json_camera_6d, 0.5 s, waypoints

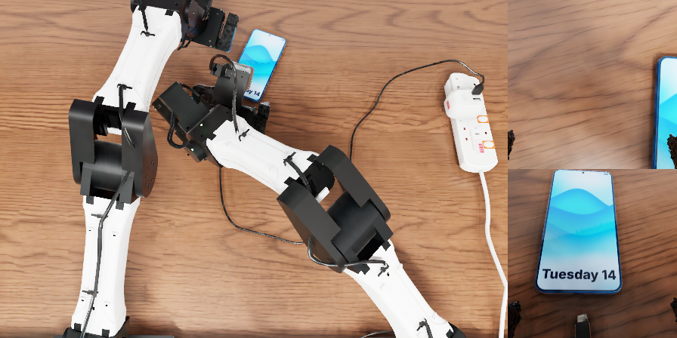R -24 -132 941, 34 -49 81, 93 32 -20, 95. L -93 -276 954, 18 -16 97, 94 32 -12, 94. Camera 889, 0 -34 -94
{"right": {"position": [-0.024, -0.132, 0.941], "rotation": [0.158, -0.815, -0.557, 0.927, 0.316, -0.200], "gripper": 0.095}, "left": {"position": [-0.093, -0.276, 0.954], "rotation": [0.292, -0.934, -0.204, 0.939, 0.320, -0.123], "gripper": 0.094}}

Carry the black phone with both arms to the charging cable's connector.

{"right": {"position": [-0.037, -0.125, 0.901], "rotation": [0.184, -0.781, -0.596, 0.923, 0.346, -0.168], "gripper": 0.095}, "left": {"position": [-0.139, -0.282, 0.915], "rotation": [0.312, -0.918, -0.247, 0.927, 0.350, -0.131], "gripper": 0.095}}
